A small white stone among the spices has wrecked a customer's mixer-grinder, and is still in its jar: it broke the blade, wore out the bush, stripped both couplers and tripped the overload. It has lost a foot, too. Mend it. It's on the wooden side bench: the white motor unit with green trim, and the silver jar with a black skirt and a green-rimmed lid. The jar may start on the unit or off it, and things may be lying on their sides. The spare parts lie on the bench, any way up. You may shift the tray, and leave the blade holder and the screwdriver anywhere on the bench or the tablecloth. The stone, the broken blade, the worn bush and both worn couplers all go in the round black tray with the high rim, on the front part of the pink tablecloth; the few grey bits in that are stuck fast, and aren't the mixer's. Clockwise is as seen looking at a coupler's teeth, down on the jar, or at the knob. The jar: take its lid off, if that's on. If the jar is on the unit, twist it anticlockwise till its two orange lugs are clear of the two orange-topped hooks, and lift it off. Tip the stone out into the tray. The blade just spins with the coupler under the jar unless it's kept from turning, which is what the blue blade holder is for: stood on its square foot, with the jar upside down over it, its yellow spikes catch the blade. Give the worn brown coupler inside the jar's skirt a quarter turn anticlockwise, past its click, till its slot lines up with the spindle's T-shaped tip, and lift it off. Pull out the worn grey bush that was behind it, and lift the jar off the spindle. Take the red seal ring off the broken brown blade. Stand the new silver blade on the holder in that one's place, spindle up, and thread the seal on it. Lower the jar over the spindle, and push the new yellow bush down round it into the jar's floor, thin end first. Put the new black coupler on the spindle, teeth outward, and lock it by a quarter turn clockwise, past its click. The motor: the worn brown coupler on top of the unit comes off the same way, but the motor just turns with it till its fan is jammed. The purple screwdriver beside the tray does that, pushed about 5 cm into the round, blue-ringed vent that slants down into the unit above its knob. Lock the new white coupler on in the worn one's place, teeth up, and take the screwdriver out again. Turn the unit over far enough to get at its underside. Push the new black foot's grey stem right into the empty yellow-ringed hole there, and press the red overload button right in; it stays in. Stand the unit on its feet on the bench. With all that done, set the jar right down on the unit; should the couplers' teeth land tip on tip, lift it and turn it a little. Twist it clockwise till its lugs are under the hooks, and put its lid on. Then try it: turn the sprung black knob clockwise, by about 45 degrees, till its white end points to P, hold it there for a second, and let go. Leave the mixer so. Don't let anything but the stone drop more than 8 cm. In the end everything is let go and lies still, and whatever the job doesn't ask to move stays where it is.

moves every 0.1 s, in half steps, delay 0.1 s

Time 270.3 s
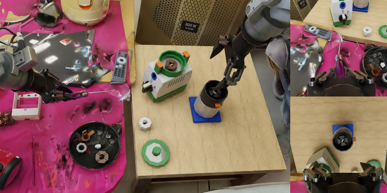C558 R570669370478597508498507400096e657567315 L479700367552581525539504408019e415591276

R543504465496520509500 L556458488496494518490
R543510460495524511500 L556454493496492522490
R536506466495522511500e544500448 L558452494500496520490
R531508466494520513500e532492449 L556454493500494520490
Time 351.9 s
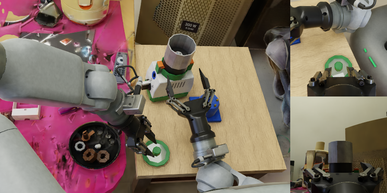C558 R550676379470466589595499532096e645681259 L536712332556582488479500402039e439583311

L506510501
L506510501e498516504
L506510501e498516504
L504508500
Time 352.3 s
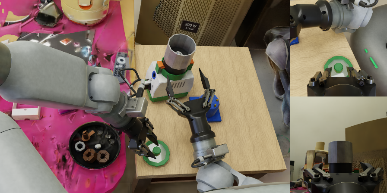C558 R550676379470466589595499532096e645681259 L538714332556582488479500402039e440585313

L501504503
hold
hold
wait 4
L498500499500502500461
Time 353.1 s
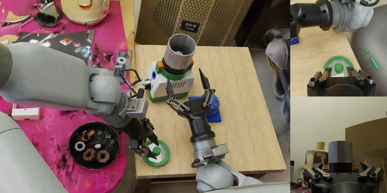C558 R550676379470466589595499532096e645681259 L538715332556582488479500402039e440586313

L498500499500502500461
L500500500500500500472
L500500500500500500479
L500500500500500500479
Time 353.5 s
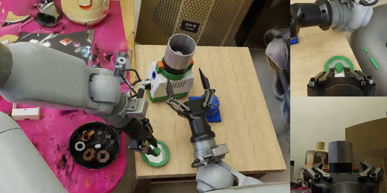C558 R550676379470466589595499532096e645681259 L538715332556582488479500402022e439585312

L500500500500500500479
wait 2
L500472500
L499444502
L471430515
L442428530e448478436
L424432546e445486433
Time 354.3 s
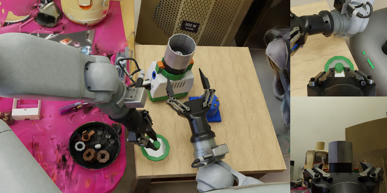C558 R550676379470466589595499532096e645681259 L529701335556582486478499403022e434579304

L427430554
L435424560
L436424563
L444422569e482496472
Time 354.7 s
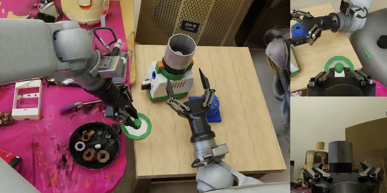C558 R550676379470466589595499532096e645681259 L518688344556582486478499403022e429576296

L452420575e488502483
L471416581
L484416583
L499414588
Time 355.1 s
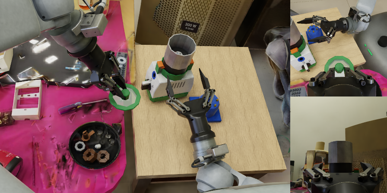C558 R550676379470466589595499532096e645681259 L511672358556582486478499402022e429574296

L507416589e532490537
L526422587e539494544
L539428586
L551450566
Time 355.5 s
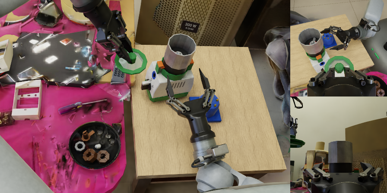C558 R550676379470466589595499532096e645681259 L516656375556582487478499403022e438571304

L554466551
L555478539
L535486525
L540494518
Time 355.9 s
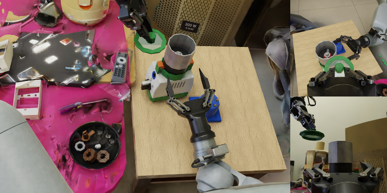C558 R550676379470466589595499532096e645681259 L527651383556582488478500402022e448570313

L556500517
L570498515
L543498511
L533502509
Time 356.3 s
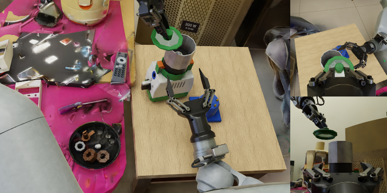C558 R550676379470466589595499532096e645681259 L537651386556582488478500402022e454570317

L534504507
L539504502
L529504504
L522502504e506508507
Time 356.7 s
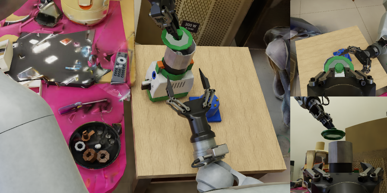C558 R550676379470466589595499532096e645681259 L544652386556582488478500402022e457570319

L518502504
L514500502
L513502501
L513502501
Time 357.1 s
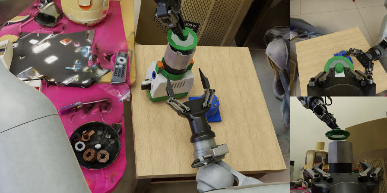C558 R550676379470466589595499532096e645681259 L546652387556582488478500402022e458571320

L514502502
L514500502
L508500502
hold
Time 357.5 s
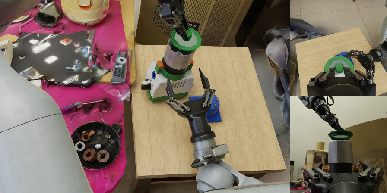C558 R550676379470466589595499532096e645681259 L548652387556582488478500402022e460572321

hold
hold
L497510503
L496518505
L494520504
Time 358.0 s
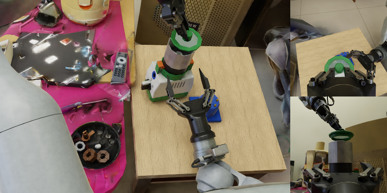C558 R550676379470466589595499532096e645681259 L548654387556582488478500402022e460572321

L494518504
L495516502
L496516500
L494516499
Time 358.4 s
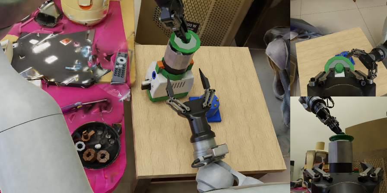C558 R550676379470466589595499532096e645681259 L548656388557582488479501402022e460574322

L495518497
L495520497
L493516497
L493514497
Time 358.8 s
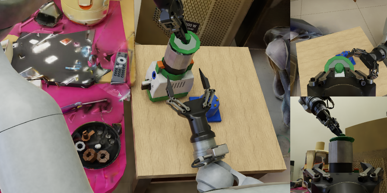C558 R550676379470466589595499532096e645681259 L549657388557581488479501402022e459574322

L493514497
L493514497
L493514497
L493514497
L493514497
L493514497
L493514497
L493514497
L493514497
L493514497
L493514497
L491502496499498502490
L490490493
L492492494
L496494498
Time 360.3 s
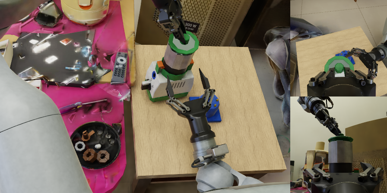C558 R550676379470466589595499532096e645681259 L548656388557582489479501402022e459574322

L496504498
L496508498
L498510499
L497512497
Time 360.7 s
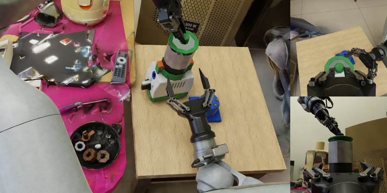C558 R550676379470466589595499532096e645681259 L547657388557582489480501402022e459574322

L496512498
L496512498
L496508498
L498504499
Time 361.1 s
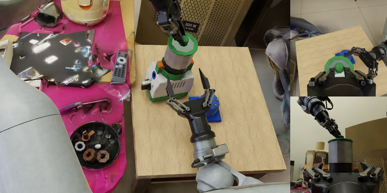C558 R550676379470466589595499532096e645681259 L547659388557582489480501402022e459574322

hold
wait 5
L498502499500500500514
L498502499500500500511
L498502499500500500509
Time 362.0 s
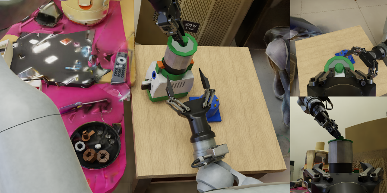C558 R550676379470466589595499532096e645681259 L547659388556582489480500402030e458575322

hold
hold
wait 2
L483476503
L468450507
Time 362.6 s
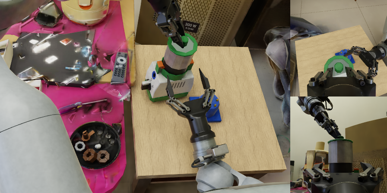C558 R550676379470466589595499532096e645681259 L546658387556582487479500402031e458574321

L454438518
L452444522
L454488534503492499500
L457526542503486497500
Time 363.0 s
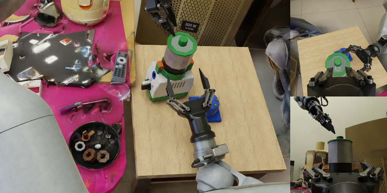C558 R550676379470466589595499532096e645681259 L536650392558581491482501402031e455573319

L456548537499486497500
L460554530500486496500
L463556527503484495500
L463560518500484496500
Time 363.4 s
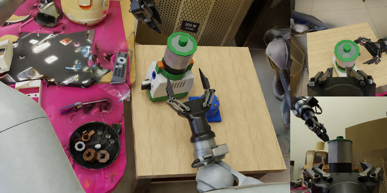C558 R550676379470466589595499532096e645681259 L528661398561580498493503400031e450580318

L473564505498484495500e463546490
L478566496498482495500e456550482
L482564492499484493500
L491558485502486492500
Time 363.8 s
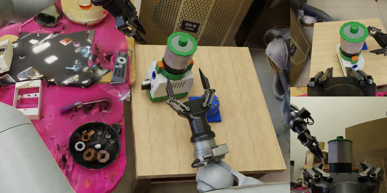C558 R550676379470466589595499532096e645681259 L522676399563578505506503400031e442588315

L491560481500484491500
L492562474500486491500
L496562465499486493500
L500560456499486493500e459544466
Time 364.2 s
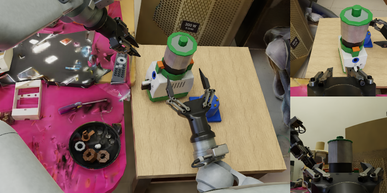C558 R550676379470466589595499532096e645681259 L520686395566574513516503401031e436594310

L506554454496488494500e463546465
L509528471498494495500
L515512478500496496500
L512512479502494496500
